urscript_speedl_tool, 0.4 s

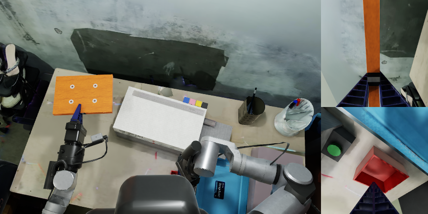R 95 1153 142, -19 98 -9, 44 0 -90, 0. L -293 1000 388, 13 -1 99, -1 100 1, 18. Camera 1221, 1 93 36, 100 -2 0

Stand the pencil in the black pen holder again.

speedl(in_tool([-0.008, 0.007, -0.024, 0.00, 0.00, 0.00]), a=5) # right
rq_move(255) # right
speedl(in_tool([0.000, 0.000, 0.001, 0.00, 0.00, 0.00]), a=5) # left
rq_move(255) # left
